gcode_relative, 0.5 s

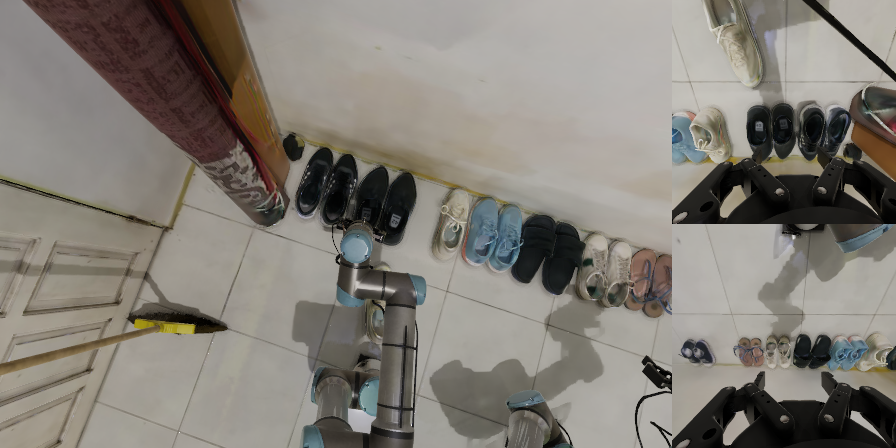R 373 -360 423, 49 -1 -87, -1 100 -2, 88. L 494 517 298, 33 0 -94, 0 100 0, 87. Camera 303 536 1481, 14 5 -99, 32 -95 0

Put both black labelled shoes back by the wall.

T2 G91 G1 X1.1 Y-0.8 Z-0.6 A0.0 B0.0 C0.0 S87.6
